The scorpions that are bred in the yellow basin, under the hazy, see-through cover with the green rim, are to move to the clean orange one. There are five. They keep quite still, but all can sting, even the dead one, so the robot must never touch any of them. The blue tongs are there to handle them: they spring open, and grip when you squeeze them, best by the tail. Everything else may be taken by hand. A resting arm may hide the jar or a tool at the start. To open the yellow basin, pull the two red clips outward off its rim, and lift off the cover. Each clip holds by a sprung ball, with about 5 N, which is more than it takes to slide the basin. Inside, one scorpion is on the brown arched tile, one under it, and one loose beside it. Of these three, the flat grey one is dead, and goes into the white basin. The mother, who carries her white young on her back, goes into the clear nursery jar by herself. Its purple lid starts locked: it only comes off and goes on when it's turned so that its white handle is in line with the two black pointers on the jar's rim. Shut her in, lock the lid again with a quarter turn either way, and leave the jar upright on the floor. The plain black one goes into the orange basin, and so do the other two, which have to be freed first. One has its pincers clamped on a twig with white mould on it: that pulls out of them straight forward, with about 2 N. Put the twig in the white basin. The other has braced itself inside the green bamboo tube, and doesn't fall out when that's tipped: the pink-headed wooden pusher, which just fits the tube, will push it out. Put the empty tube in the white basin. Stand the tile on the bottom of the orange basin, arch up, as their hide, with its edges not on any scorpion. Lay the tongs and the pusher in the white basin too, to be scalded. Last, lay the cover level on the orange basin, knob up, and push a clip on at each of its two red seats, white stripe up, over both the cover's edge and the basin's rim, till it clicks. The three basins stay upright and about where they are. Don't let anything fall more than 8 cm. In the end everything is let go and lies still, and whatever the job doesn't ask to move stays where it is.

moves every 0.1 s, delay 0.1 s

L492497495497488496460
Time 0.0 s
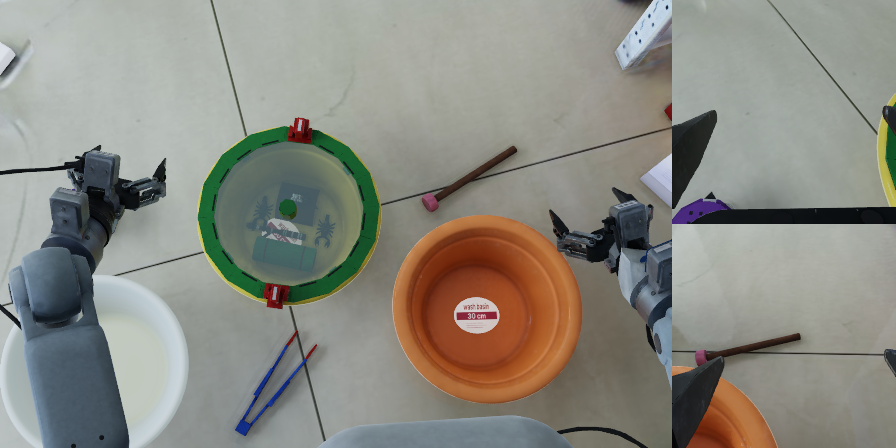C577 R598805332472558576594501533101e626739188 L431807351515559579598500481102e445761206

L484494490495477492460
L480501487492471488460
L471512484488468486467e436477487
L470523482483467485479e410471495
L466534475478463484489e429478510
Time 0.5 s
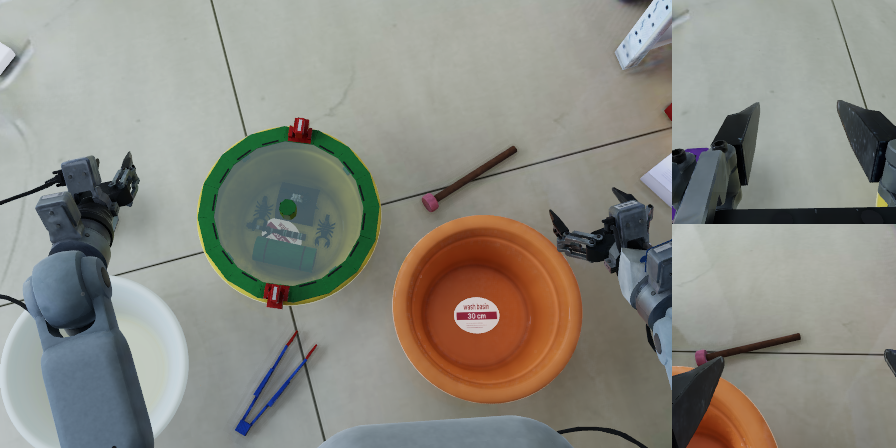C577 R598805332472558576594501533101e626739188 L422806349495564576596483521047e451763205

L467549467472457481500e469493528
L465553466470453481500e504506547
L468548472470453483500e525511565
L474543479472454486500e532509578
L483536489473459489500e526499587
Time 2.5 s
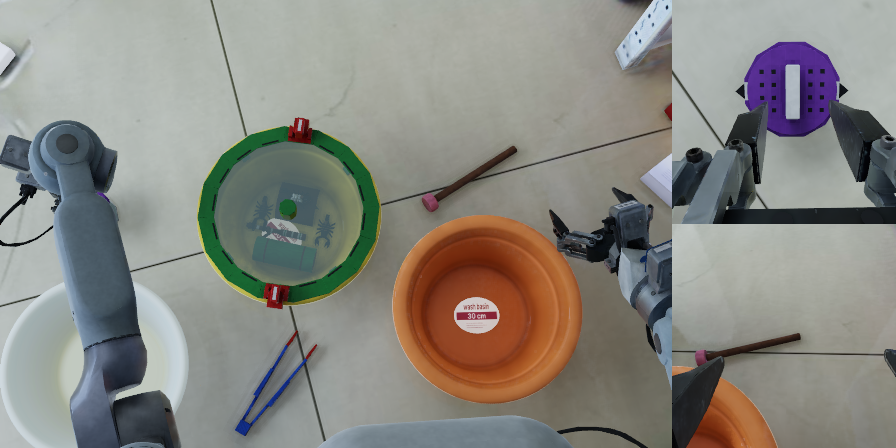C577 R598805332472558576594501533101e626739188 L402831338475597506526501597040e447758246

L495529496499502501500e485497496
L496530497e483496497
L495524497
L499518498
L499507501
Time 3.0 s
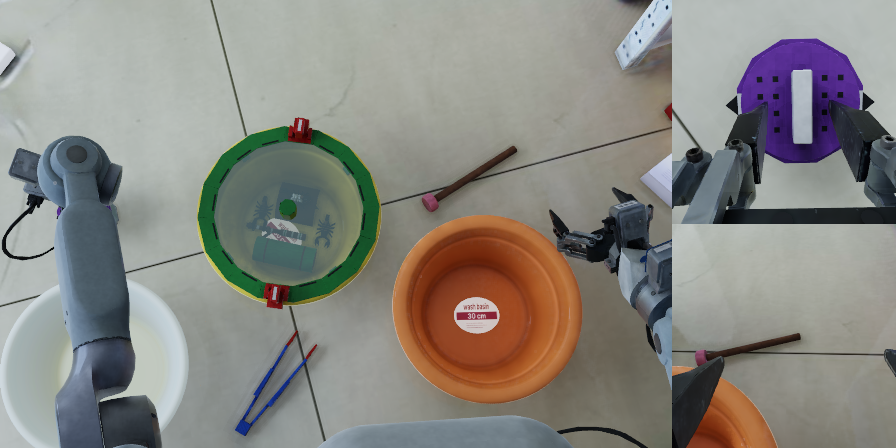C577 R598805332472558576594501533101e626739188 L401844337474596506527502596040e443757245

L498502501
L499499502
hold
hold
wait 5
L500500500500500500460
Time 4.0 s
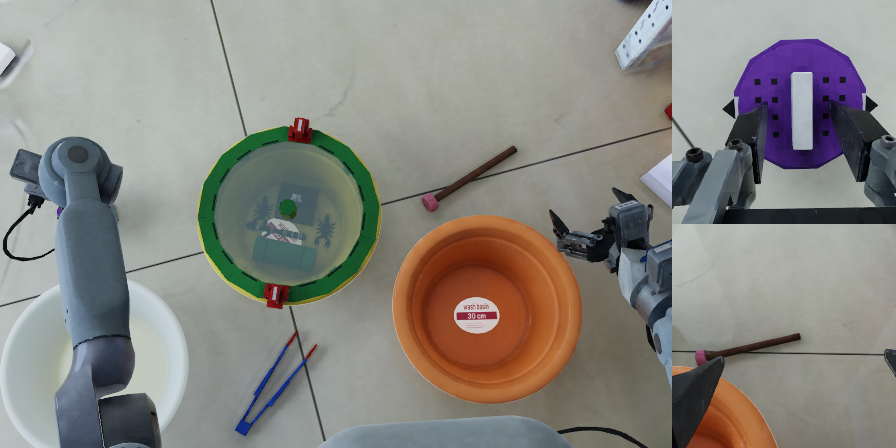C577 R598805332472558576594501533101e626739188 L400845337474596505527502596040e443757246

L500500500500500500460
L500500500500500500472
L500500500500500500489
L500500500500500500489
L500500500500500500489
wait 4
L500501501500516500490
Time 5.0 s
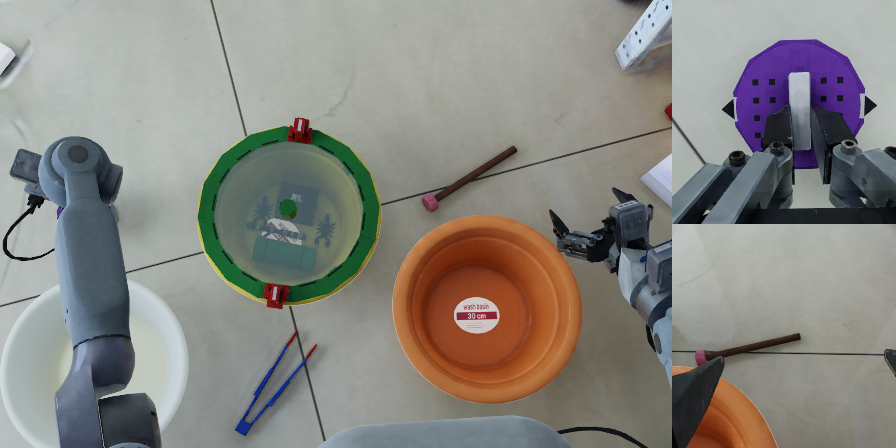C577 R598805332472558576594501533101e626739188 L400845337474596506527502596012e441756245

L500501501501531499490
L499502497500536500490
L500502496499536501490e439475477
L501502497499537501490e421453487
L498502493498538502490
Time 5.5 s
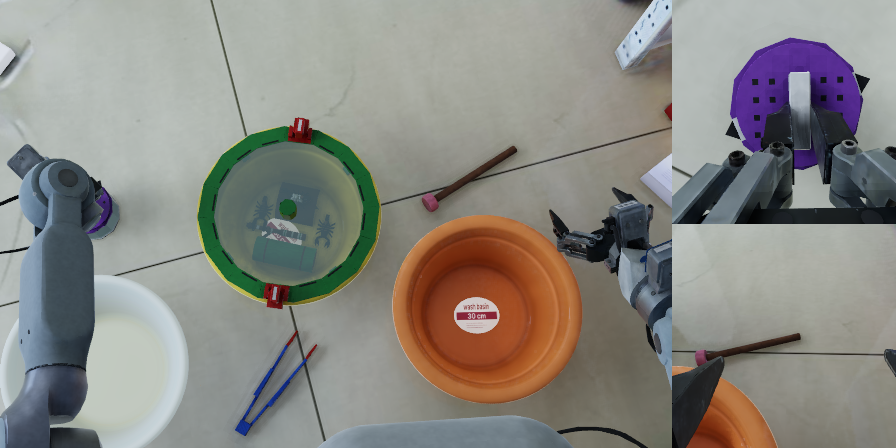C577 R598805332472558576594501533101e626739188 L401845339483596520573499568012e424750237

L500502494498538502490
L501502495499538501490
L498502495499537502490
L497502495498536501490
L498501497499536501490e489471521
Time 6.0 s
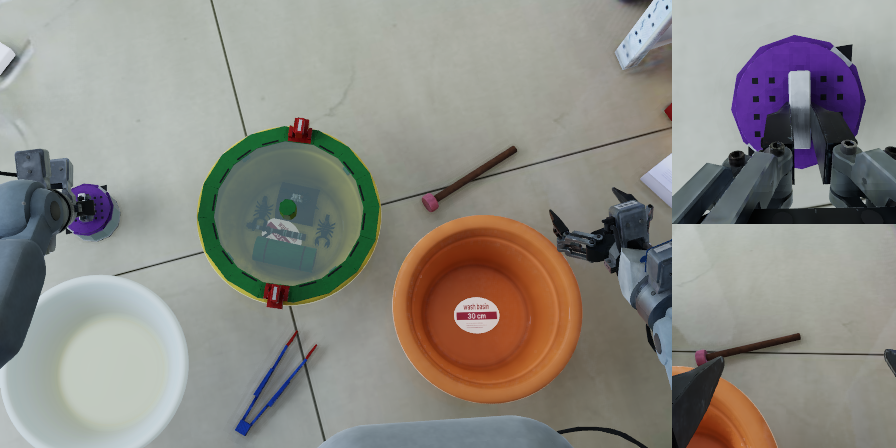C577 R598805332472558576594501533101e626739188 L402845338498596527600501505012e400727240

L495501496499535501490e493475522
L495502496499535501490
L495501497499535501490
L495501498499520501490
L496501500499504501490
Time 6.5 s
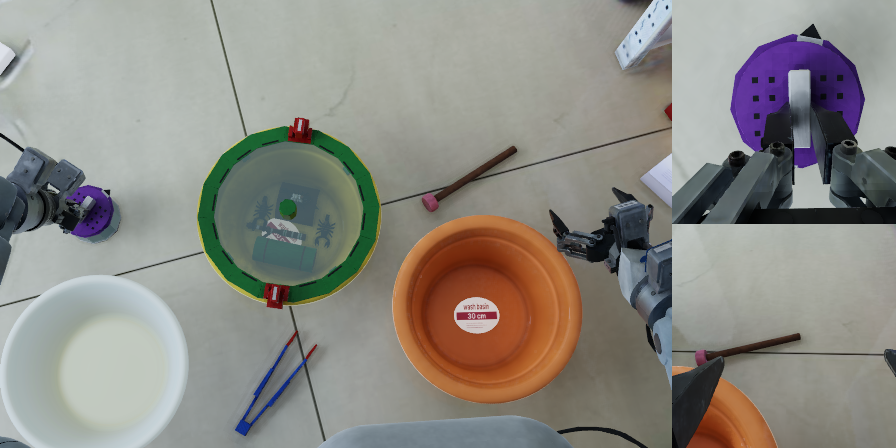C577 R598805332472558576594501533101e626739188 L401845337514596523583501445012e398717250

hold
hold
hold
L500501499500508500490
L500502499500516500490
L499502499500518500490
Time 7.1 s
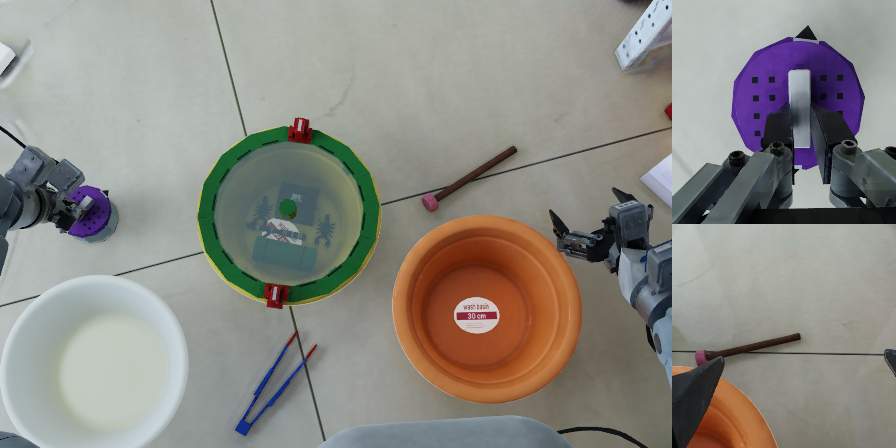C577 R598805332472558576594501533101e626739188 L401845338516596522577501437012e399717252

L498501498500517501490
L498501498500510501490
L498502499
L498502498
L498501498
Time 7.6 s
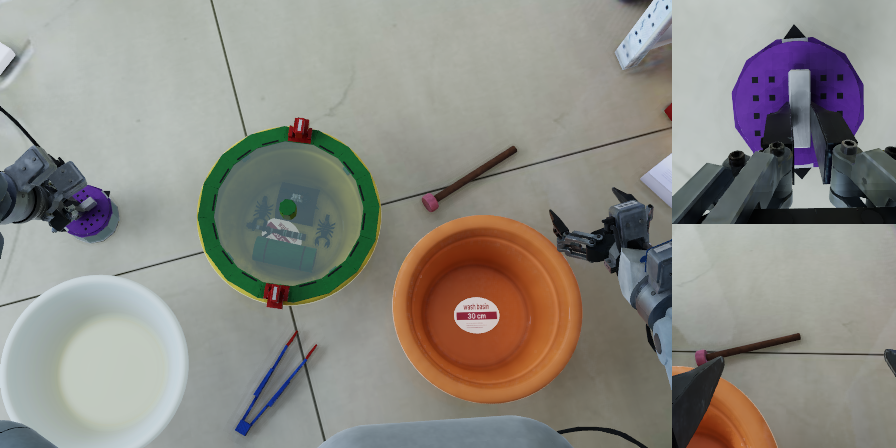C577 R598805332472558576594501533101e626739188 L401845338520596519564502423012e401717256

L498501498
L499501498
L499501498
L499501498
L498502498499498500490
L498502498499496500490
L498501498500495500490
L499502497500496500490
L499502497
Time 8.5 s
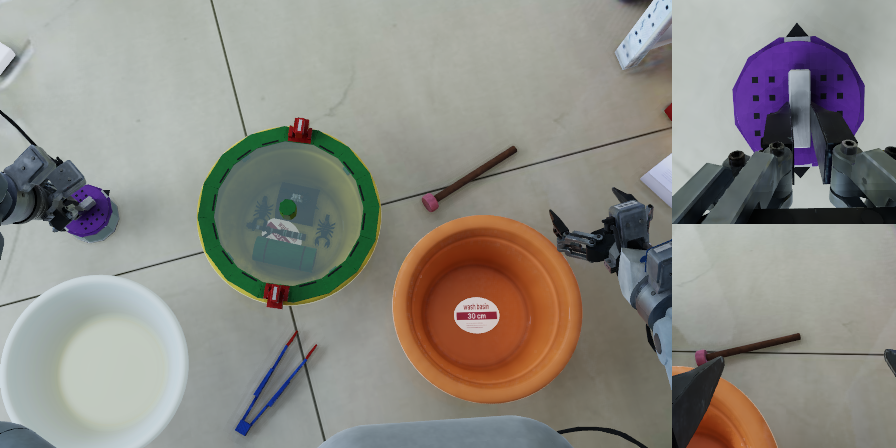C577 R598805332472558576594501533101e626739188 L401845338519596519568502426012e400716255

L500502497
L500502497
L500502497
L499502497
L499502497
L500502497
L500502497
L500499497
L500497497
L500495497
L500494499
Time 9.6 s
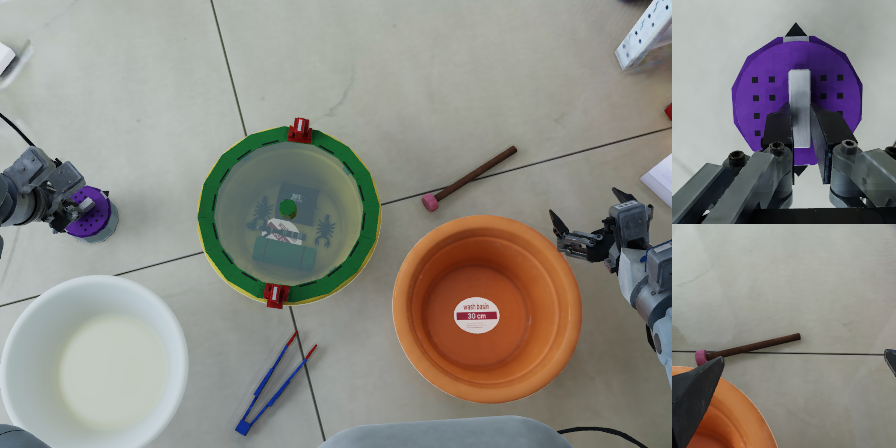C577 R598805332472558576594501533101e626739188 L401844337518596519568502427012e399716254

L501493500
L501492501
L501486502
L501481502500501500490
L520478505501504500490
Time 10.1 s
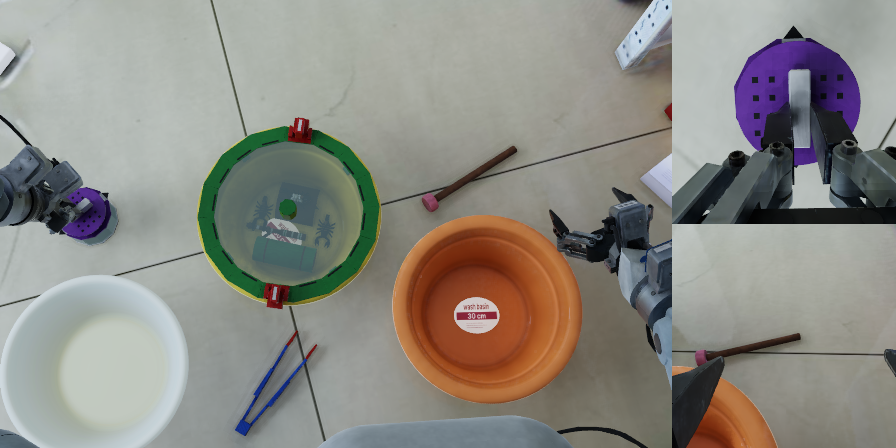C577 R598805332472558576594501533101e626739188 L400840336518597518568501427012e398714253

L539479507501507499490
L560493507500509498490
L565505507500509499490
L560526504500509499490
L549540502500508499490e526532514
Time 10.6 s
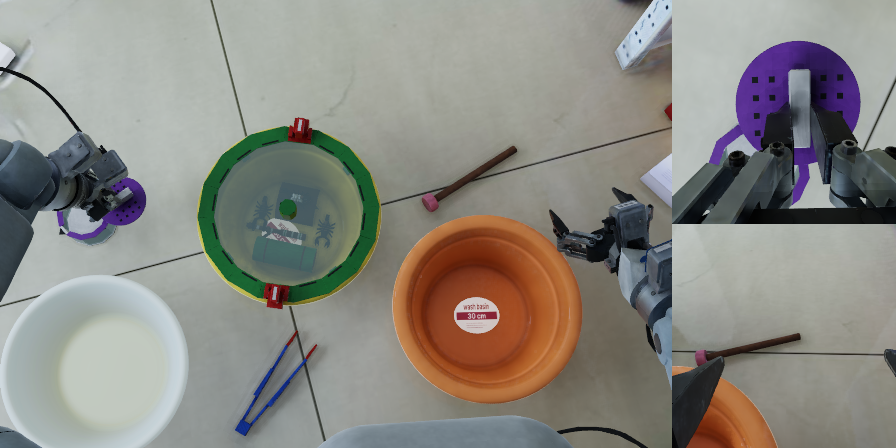C577 R598805332472558576594501533101e626739188 L422838340520596517559502419012e399713255

L523544496499505500490e525531509
L508538497
L496526499
L497517499
L498508500
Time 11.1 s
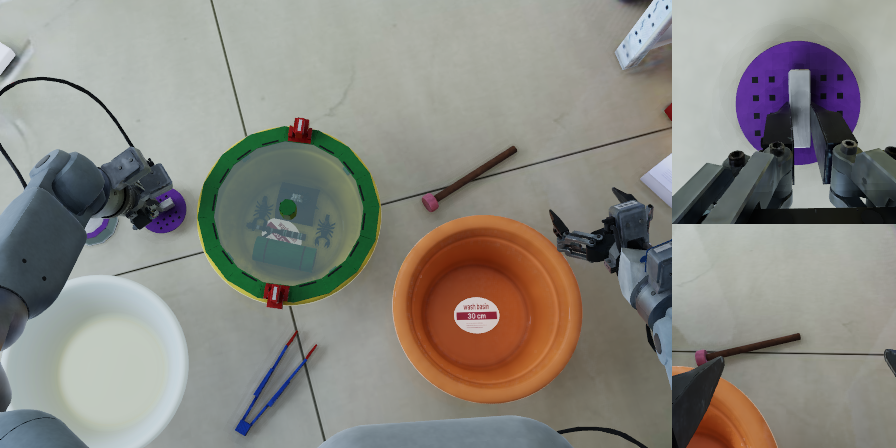C577 R598805332472558576594501533101e626739188 L432855340521596515554502416012e409725260

L499503500
hold
hold
hold
R486496505497492497460 L501501499500501499528
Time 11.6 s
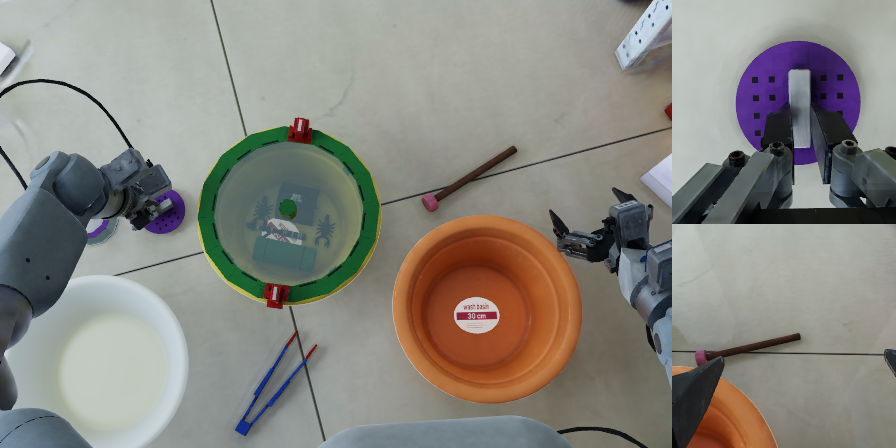C577 R598805332472558576594501533101e626739188 L431856340521597515554502416012e410726261

R472492510494485494460 L501500500500501499528
R454490521495481493460 L500500500500500500524
R441497524495480494473 L500500500500500500508
R435501524496481496485 L500487500
R438503525496483496494e507506564 L500474500
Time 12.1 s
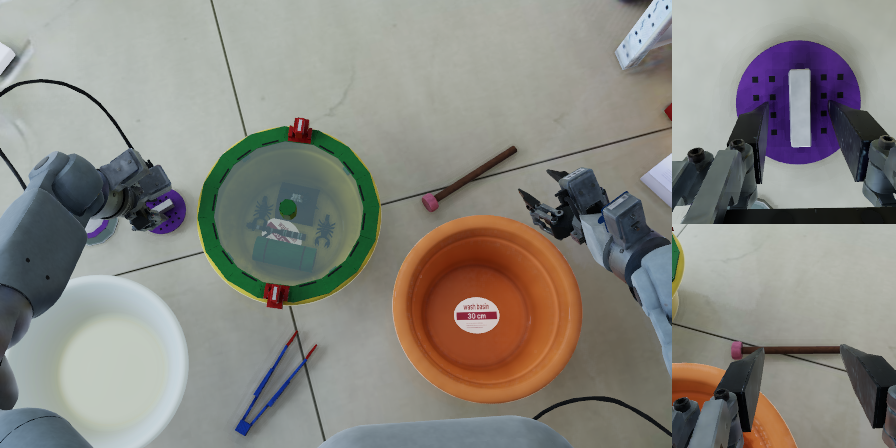C577 R578804339459568561581497558050e634739208 L432855340522596515553501415039e409725260

R438505524496483496500e502506566 L507454501501505498500
R439504524497483496500 L517441501501509496500
R438505524497484497500 L532441499501513496500
R438505524497484498500 L543448496500516495500
R439505525498484498500 L554457493500517494500
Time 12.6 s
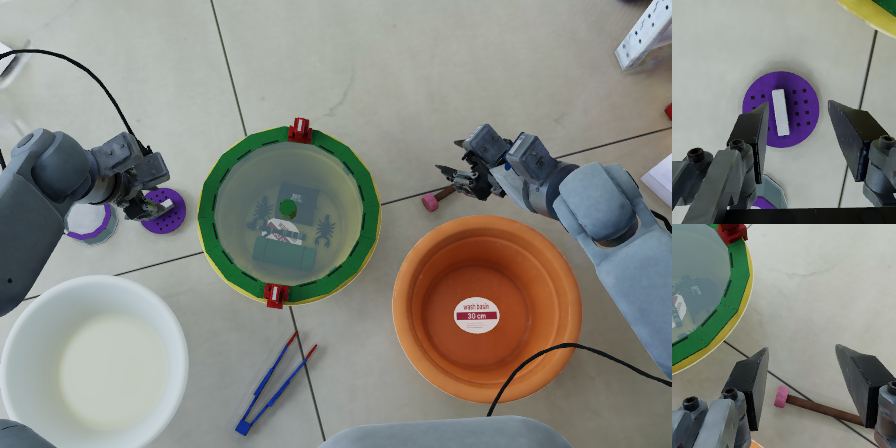C577 R546806350448574542560497580046e629744240 L439833339528595511541499409039e400714257

R441505525498485498500 L555462494501517494500e499496502
R441506524497485499500e468493563 L558468491501517493500e503502504
R441507524498484499500e464488563 L562471493502517492500
R443510524498483499500 L564478492502518492500
R443513523498482499500 L564480493503519492500
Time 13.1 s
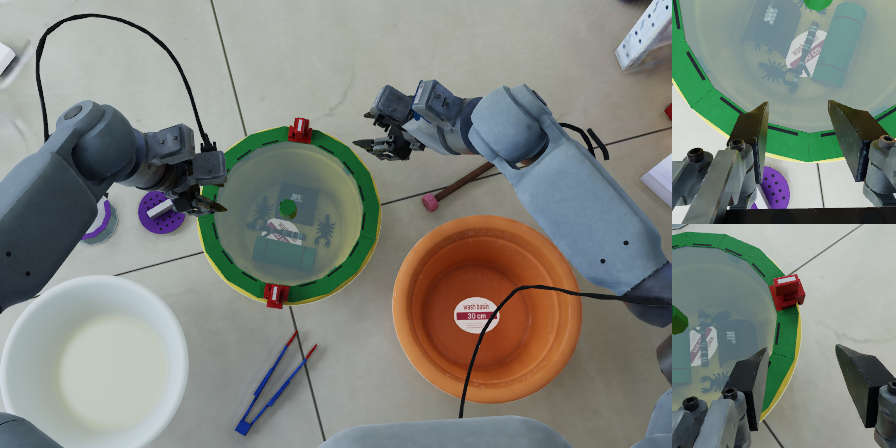C577 R517807359440576525537499593046e615743268 L464818335539592503515497401039e400712259

R459519519498485499500 L550495493503517492500
R472524515498487499500 L537506495503515493500
R492520508498493498500 L515509498501508497500
R502509504 L503504498e504507500
R505503502 L497501501e500505497
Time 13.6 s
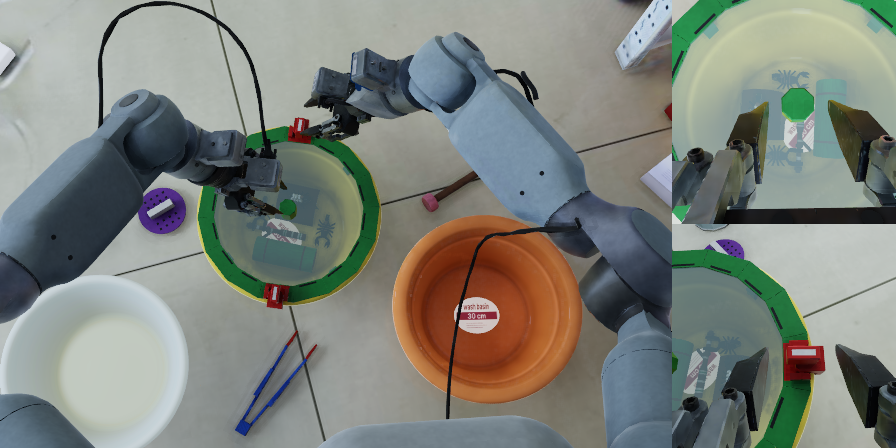C577 R495814366436576507512501599046e591736287 L487815333550587495487502401039e407716267

hold
hold
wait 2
R497509501500502500500 L502509499500500500506
R493518501500504500500 L505518498500500500506
R490525499 L506524497499500500505
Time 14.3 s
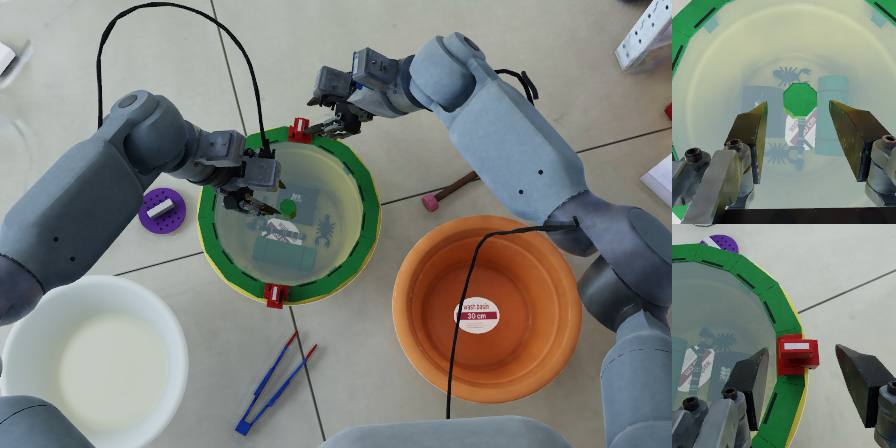C577 R496816367436577507513501599046e591736288 L486816334550587495487502401041e408717266

R491526500 L505526497
R495521501 L503521498
R498517501 L502516498
R499508502 L501508500
R500503501 L500503499
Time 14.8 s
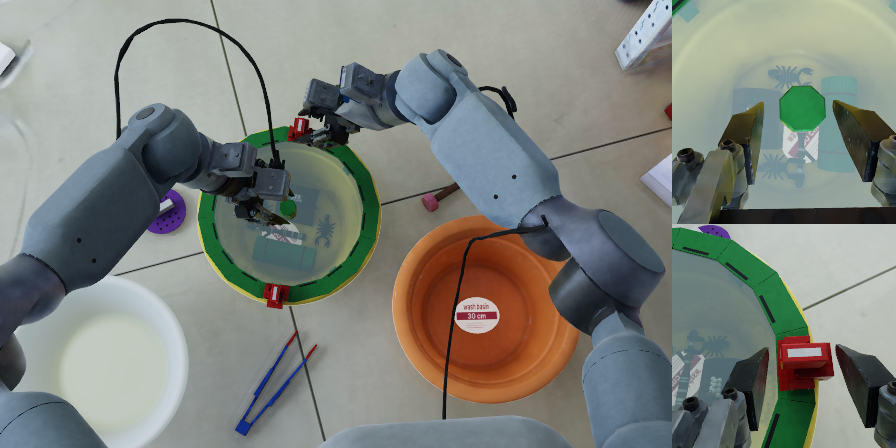C577 R492826367436577508515502599046e583738287 L489827333550586495487501401045e412722268

hold
hold
hold
R500500501501501500460 L500500500500500500460
R500500500501501500460 L500500499500500500460
R499500499500500500465 L500500500500500500465
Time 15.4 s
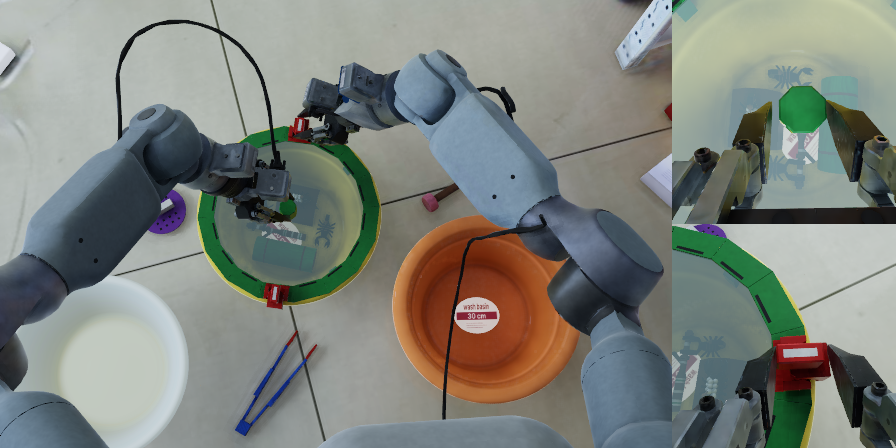C577 R492827367436577509516501599035e583738287 L490827333550586495487501401035e413723268

R500501499499500500471 L500500499500500500475
R500501499499500500471 L500500499500500500474
R500501499500500500471 L500500499500500500474
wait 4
R501500503
R503500506 L500501500
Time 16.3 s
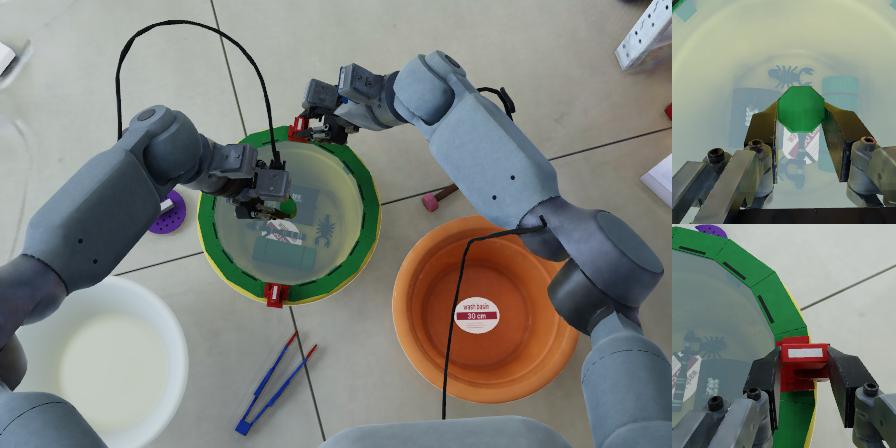C577 R492826367436577509516501599029e583738287 L489827333550586495488501401026e412723267

R503500509
R503500512
R505500515
R507500517 L500501498
R518500516 L501501496
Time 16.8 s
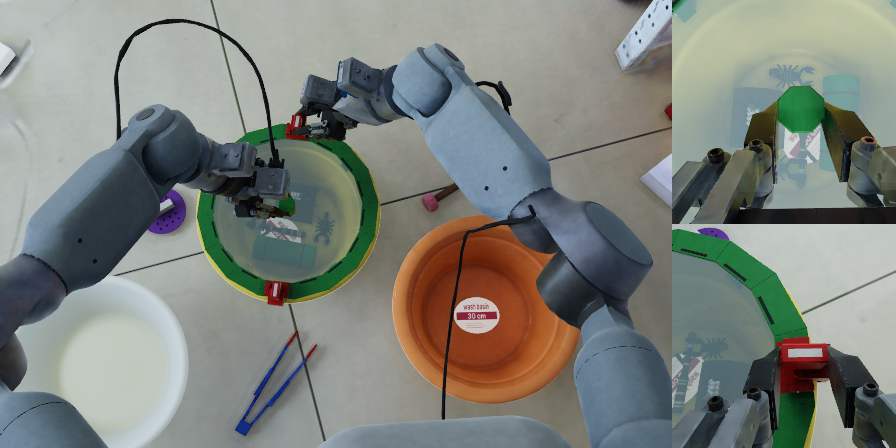C577 R490827368435576507513503599029e581737289 L489827334550587496489502401026e412722268

R530500516501503499490 L501501495
R554498516501505499490 L501501494
R563496508500506499490e549498492 L500501498
R561496497500505500490e554500485 L500501498
R558498489501502500490 L500501498
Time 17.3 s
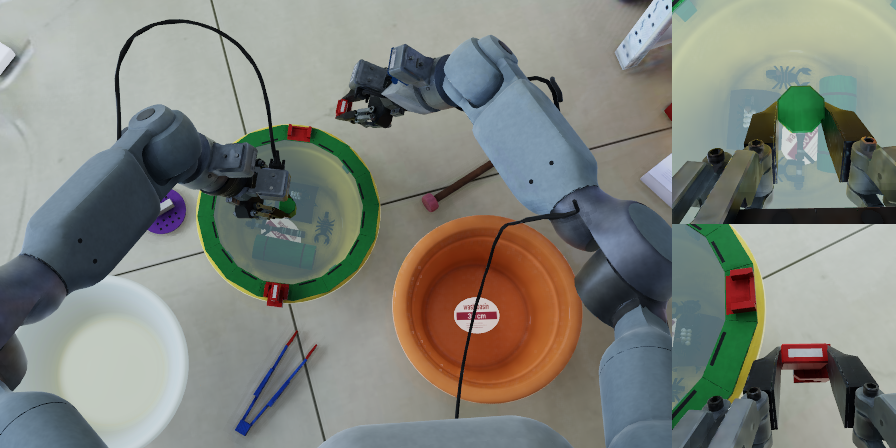C577 R512826375437577512521501598029e593735288 L489827333550587495488502401026e412722268

R558503481500502501490 L500501498
R557503479500502501490 L500501499
R555506475500502501490 L500501499
R553507473500502501490
R554510471499502500490
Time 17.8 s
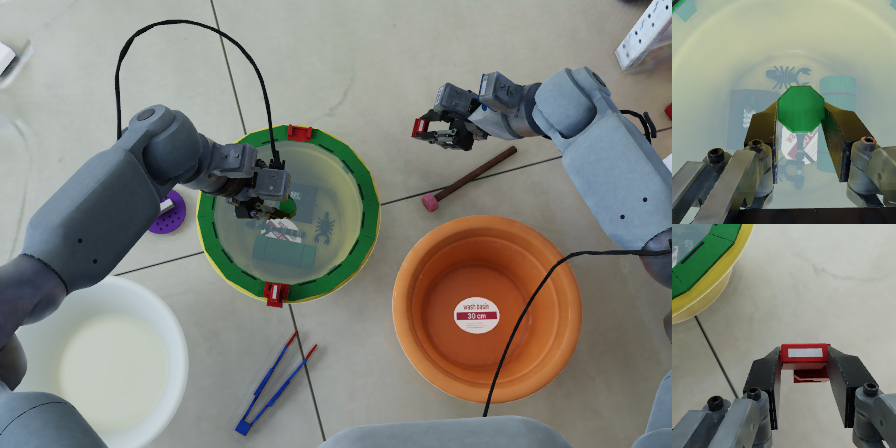C577 R541828367438577516525500597029e615736277 L489827333550587495488502401026e412722268

R554511471499502500490
R553513470500502501490
R552516469500502501490e522500468
R551520468500503501490e517501471
R551522468499503501490
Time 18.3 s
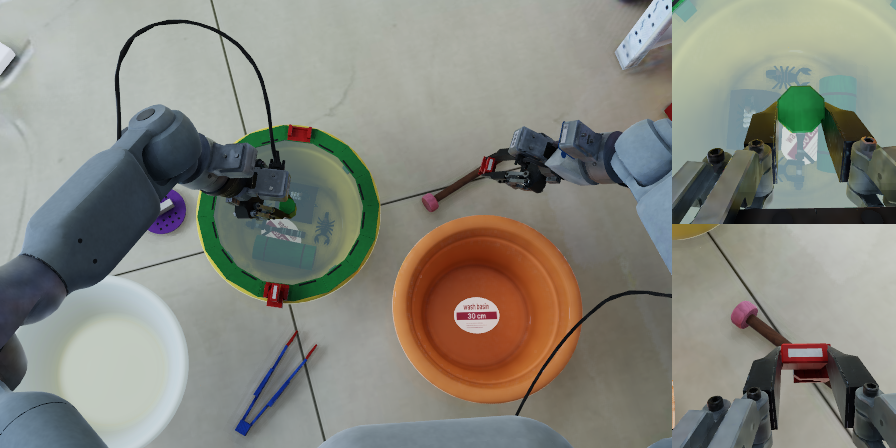C577 R572836351438577518528500596029e631734261 L489827333550586495488502401026e412723268

R548529471499503500490
R541533476499503500490
R523530486
R509525495
R500516500
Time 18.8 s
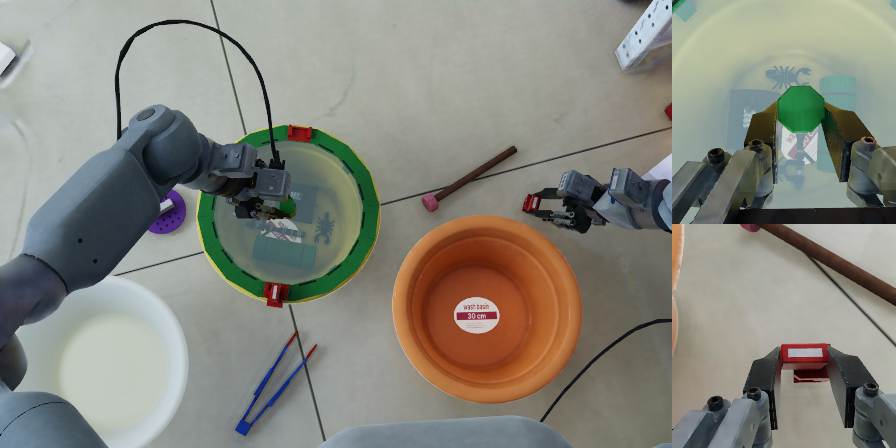C577 R590850340439576520532501595029e633736255 L489827333550586495488502401026e413723268

R501511501
R502505502
R501503500
R501502499
R501502499
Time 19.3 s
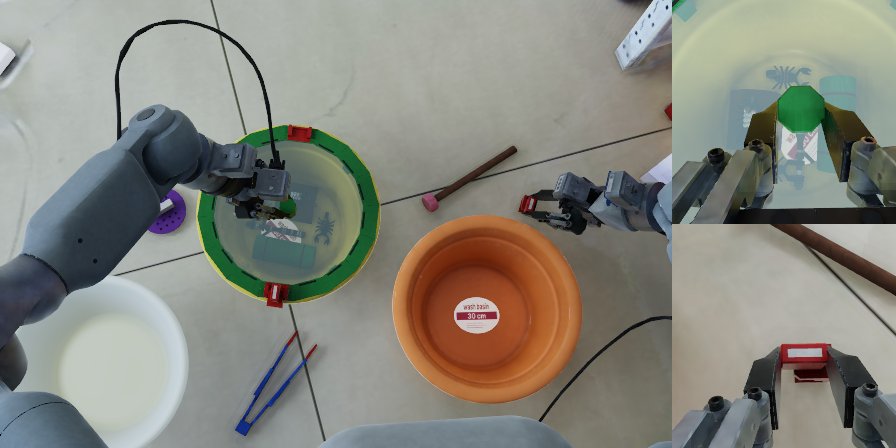C577 R590853341438576520532501595029e629738257 L489827333550586495488502401026e413723268

R501502498
R501502498
R501502498
R501502498
R501502498
R501502498
R501502498
R500501499500500499518 L501500500500500500520
R500500499500500499518 L501499502500500500520
R499500499500500500515 L501499502500500500518
R499499501500500500505 L501497506501500500506
R499485501 L501481505
R498472501 L500465505
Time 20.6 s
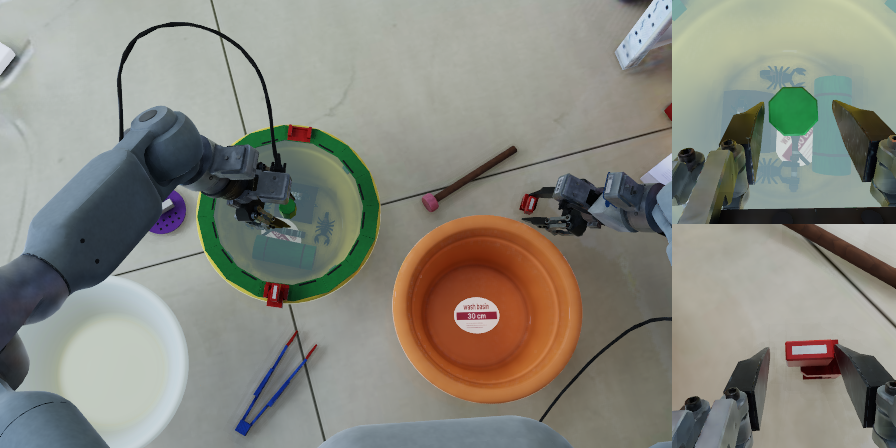C577 R590854340439577520532501595045e630738257 L489828332550587494487500401045e413723268

R494451504 L495460483503500504500
R488438505501498502500 L490464459504500508500
R479432507502497503500 L491472438503502508500
R471434507502497503500 L493478433503502507500e469484458
R457442506501496502500 L495491444502502507500e480492467
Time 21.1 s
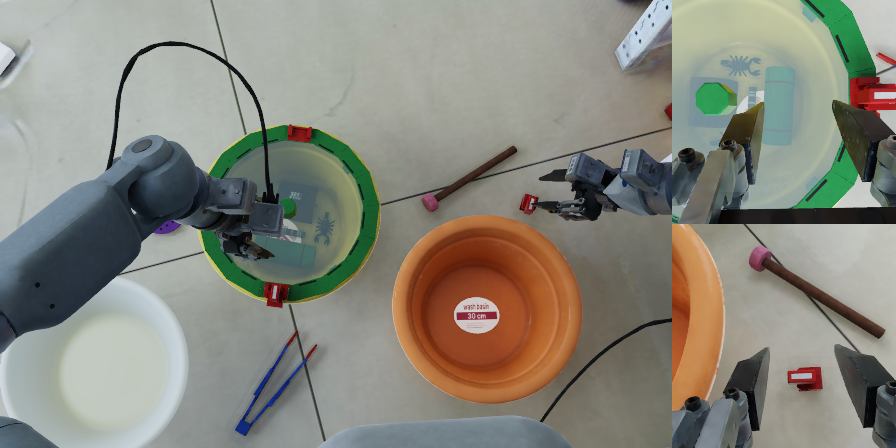C577 R588829341439577519532502595045e643727250 L483814313538592496488500401045e399713257

R449448507501495502500 L500499459502501505500
R439456506502495503500 L502500483503501502500
R437464505502495503500e491510507 L500499495
R432475501502495503500e485517510 L500497505
R430479500502496503500 L499496506
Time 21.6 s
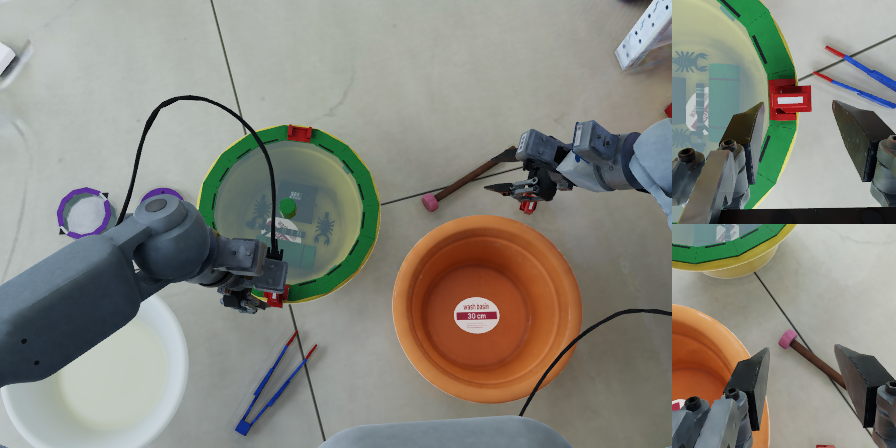C577 R566811342438577515526502596045e644725251 L483814298532594496486500401045e394712248

R432486498501496502500 L499497506
R431489495501496502500 L499497506
R432494493501496502500 L499497506
R433497491501496502500 L499497506
R433500489501497502500 L499497506
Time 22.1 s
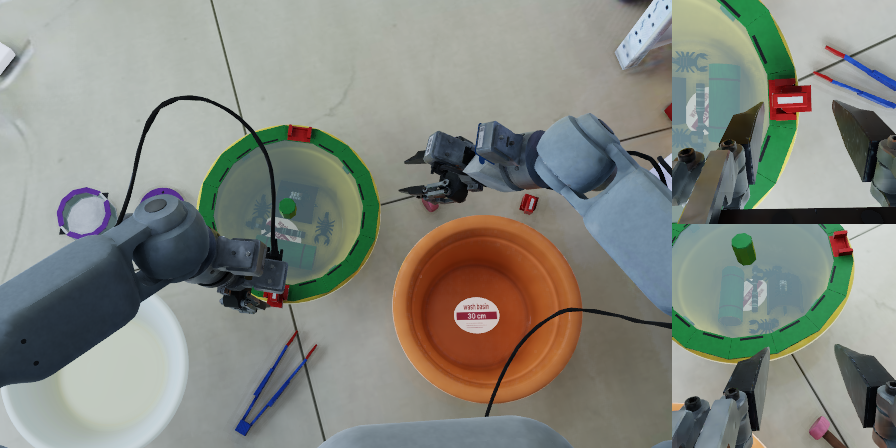C577 R530807339434575512520502598045e631735258 L483814298533594496486501401045e394711248

R433502488501497502500 L500497505
R435508487500496502500 L501497503
R437512488500496501500 L500498502
R454519492 L500499503
R467522495500498501500 L500499503
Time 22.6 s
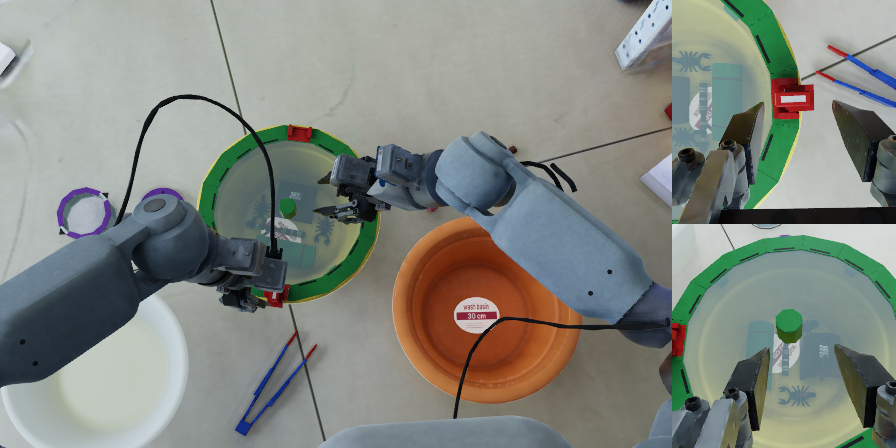C577 R500811333433573509515501599045e616744264 L483814298533594497486501401045e394711247

R486515500 L500499503
R496505500 L500499503
R500499502 L500499503
R500498502 L500499502
R500498502
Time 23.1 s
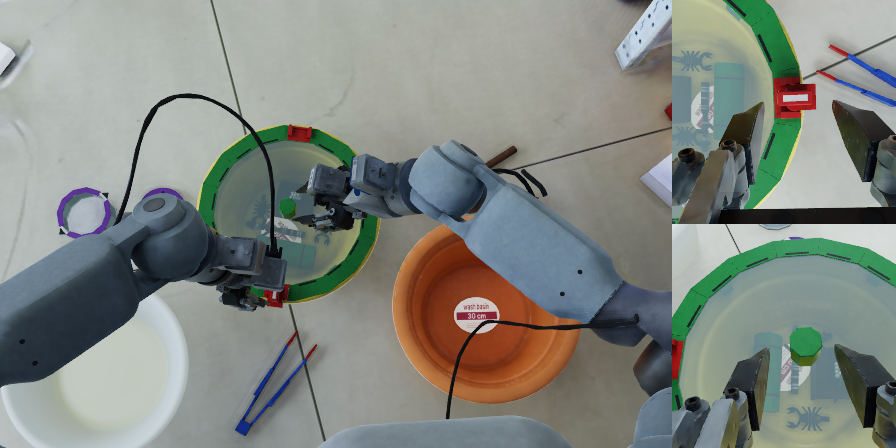C577 R492817331432573508513502599045e609747266 L483814299533594497486502401045e394711248

R499497502
R500498502
R500498501
R500498501
R500498501
R499498501
R499498501
R499498501
R499498501
R499498501
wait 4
R495508502 L501510500499499500500
R490517504 L503520500
R490526504 L504527497
R492529502 L503528495
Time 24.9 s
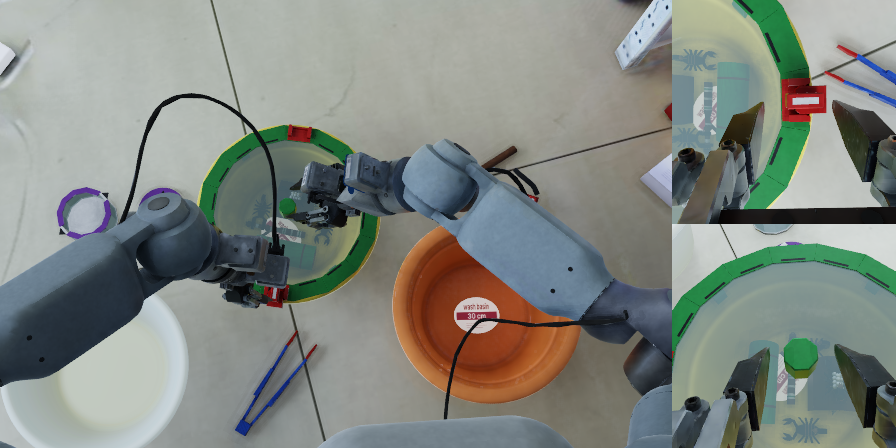C577 R489818333431572508513501599045e606748266 L483817301533594498488502401045e395713248

R495524501 L502522495
R498519500 L501517496
R500511500 L501510497
R501506499 L500505496
R501503499 L500502496
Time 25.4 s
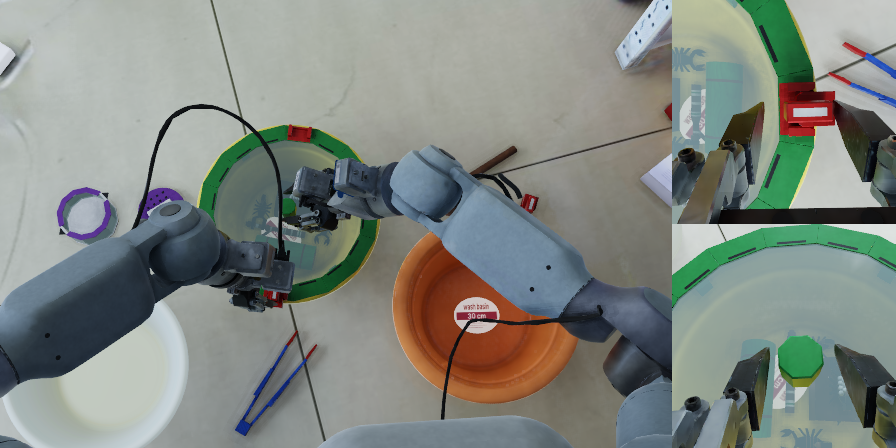C577 R486827334431572508513502599045e601750267 L485826300533595498488502401045e398717250

R501503499 L500502496
R501503499 L500502496
R501503499 L500502496
L500501498
hold
hold
